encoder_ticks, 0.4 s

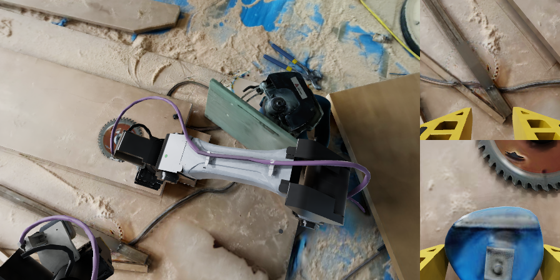R joints 36 105 77 -38 1 1, 350 44 75, 33 23 -91, 58 -82 0, 67. L joints 9 65 66 -68 6 12, 246 233 205, 40 -3 -91, -8 -100 0, 29. Camera 152 1 769, 21 -16 -96, -62 -78 0
2463,3248,2928,1620,2055,2056,67,2154,2788,2802,1276,2111,2190,29

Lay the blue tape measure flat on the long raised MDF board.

2468,3252,2909,1655,2039,2045,26,2154,2788,2802,1276,2111,2190,28
